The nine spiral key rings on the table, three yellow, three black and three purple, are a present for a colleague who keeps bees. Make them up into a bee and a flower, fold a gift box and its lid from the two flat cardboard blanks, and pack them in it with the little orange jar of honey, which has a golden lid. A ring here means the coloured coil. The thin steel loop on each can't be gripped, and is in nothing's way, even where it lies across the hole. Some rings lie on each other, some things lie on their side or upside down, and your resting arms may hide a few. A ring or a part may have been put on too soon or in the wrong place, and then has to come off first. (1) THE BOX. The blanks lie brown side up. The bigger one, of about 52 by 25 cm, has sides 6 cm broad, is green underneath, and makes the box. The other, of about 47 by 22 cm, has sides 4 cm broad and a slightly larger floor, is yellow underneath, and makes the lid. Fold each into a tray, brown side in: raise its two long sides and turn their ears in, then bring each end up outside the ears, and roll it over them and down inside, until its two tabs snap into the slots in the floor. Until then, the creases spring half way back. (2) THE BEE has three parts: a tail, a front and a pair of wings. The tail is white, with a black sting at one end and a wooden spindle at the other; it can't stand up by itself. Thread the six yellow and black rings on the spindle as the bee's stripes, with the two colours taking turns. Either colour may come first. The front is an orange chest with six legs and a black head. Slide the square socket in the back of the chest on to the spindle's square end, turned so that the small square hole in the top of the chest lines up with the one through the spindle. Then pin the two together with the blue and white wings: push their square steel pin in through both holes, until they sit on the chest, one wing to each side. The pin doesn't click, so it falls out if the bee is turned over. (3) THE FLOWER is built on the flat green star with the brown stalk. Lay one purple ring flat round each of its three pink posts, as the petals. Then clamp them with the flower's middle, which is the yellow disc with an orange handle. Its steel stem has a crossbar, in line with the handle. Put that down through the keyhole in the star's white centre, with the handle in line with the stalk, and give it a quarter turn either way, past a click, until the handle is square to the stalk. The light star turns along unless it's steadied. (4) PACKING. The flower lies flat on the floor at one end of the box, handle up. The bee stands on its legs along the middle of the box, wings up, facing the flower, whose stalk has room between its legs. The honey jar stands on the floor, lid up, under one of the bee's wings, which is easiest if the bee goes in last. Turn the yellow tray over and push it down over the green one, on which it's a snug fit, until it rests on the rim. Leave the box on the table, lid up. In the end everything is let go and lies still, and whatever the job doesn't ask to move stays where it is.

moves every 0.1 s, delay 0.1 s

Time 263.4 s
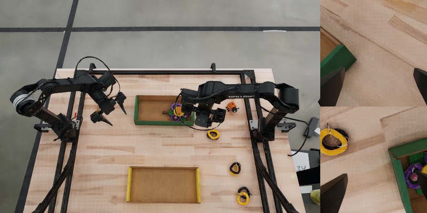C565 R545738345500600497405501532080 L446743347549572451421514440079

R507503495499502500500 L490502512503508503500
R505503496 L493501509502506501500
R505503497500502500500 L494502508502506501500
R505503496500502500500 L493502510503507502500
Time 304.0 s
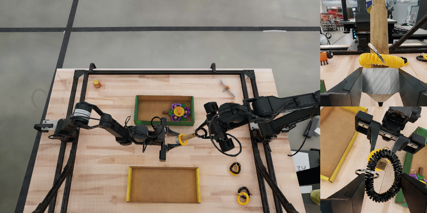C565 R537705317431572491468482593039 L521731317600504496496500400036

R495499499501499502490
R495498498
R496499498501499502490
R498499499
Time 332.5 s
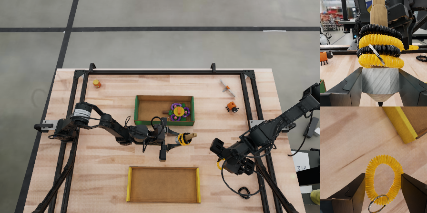C565 R555730296457588479428480566038 L521731317600504496496500400036

R446413557494539524490
R466427553495532520490
R483452535497520513490
R494480515499509505490
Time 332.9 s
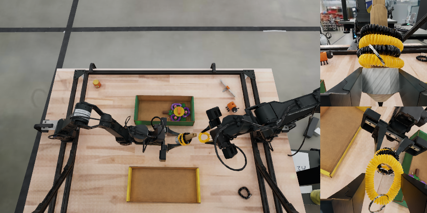C565 R538701316430571500471471591038 L521731317600504496496500400036

R499497503
hold
hold
hold
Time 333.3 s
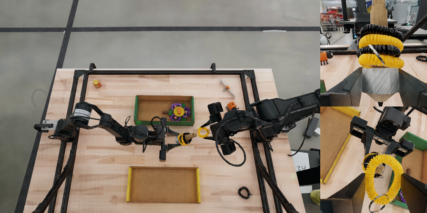C565 R538700316429571501472471592038 L521731317600504496496500400036

R492513501500500501490
R484525501501501503490
R487522501
R490516500
R490516500
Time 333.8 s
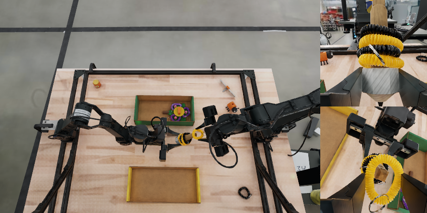C565 R533708316428569503474470592038 L521731317600504496496500400036

R489519500
R488518501
R493511500500499500516
R498505500501500500516
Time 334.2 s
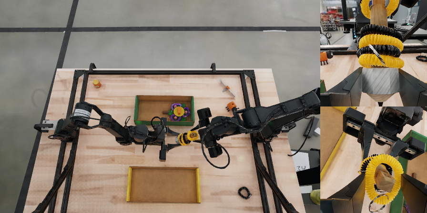C565 R529715317428569503474470592039 L521731317600504496496500400036

R500501500500500500514
hold
hold
hold
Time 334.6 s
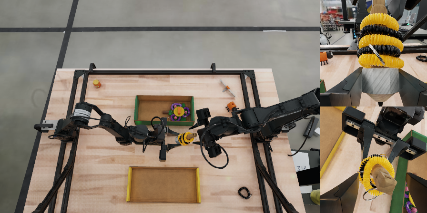C565 R529715317428569503474469592053 L521731317600504496496500400036

hold
R511484499500500500527
R523468499500500499527
R527458498500500500518
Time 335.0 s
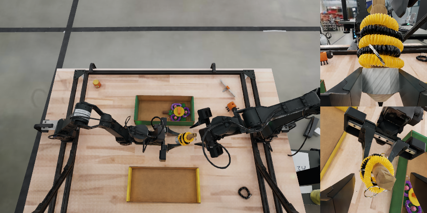C565 R533709316428569502473470591078 L521731317600504496496500400036

R528459499
R517476500
R505491500
hold
